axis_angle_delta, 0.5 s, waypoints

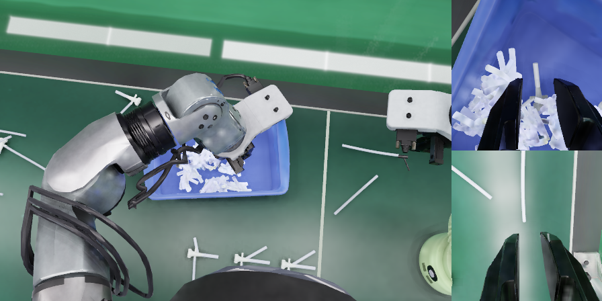R 328 -201 75, -1 19 -98, 100 -3 -1, 16. L 295 46 25, 16 -18 -97, -74 -67 0, 26. Camera 115 38 686, 24 4 -97, 16 -99 0

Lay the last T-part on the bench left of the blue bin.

right position: 0.0 0.0 0.1; rotation: 0.16 0.22 -0.96 0.2; gripper: 1.6
left position: 0.0 0.0 -1.0; rotation: -0.24 -0.04 -0.97 0.4; gripper: 1.4
